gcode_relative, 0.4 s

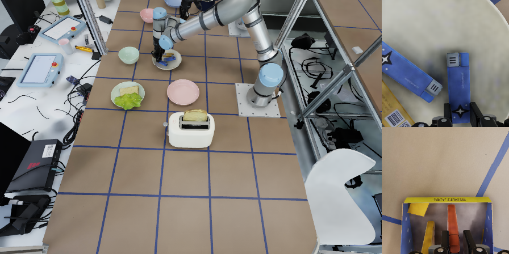R 497 -279 75, 24 9 -97, -36 93 0, 19. L 637 75 26, 9 10 -99, 51 85 13, 24. Camera 456 1138 999, -4 -49 -87, -100 -1 5

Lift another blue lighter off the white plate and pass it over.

T1 G91 G1 X0.6 Y-0.6 Z15.4 A0.1 B0.0 C0.0 S18.3
T2 G91 G1 X-1.2 Y-0.9 Z12.3 A0.4 B0.2 C0.0 S0.0
